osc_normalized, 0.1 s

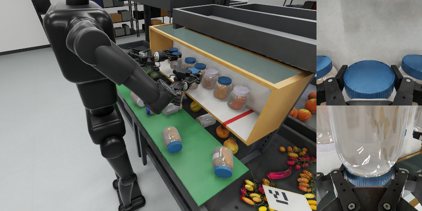R 514 -23 338, 80 59 6, -60 80 0, 71. L 563 245 331, 100 2 -9, 2 -100 0, 72. Camera -9 -719 769, 31 71 -63, 91 -41 -1

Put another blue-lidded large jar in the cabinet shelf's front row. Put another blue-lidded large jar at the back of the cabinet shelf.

[0.027, 0.025, -0.012, 0.000, 0.000, 0.000, 0.29, 0.056, 0.002, -0.011, 0.000, 0.000, 0.000, 0.28]
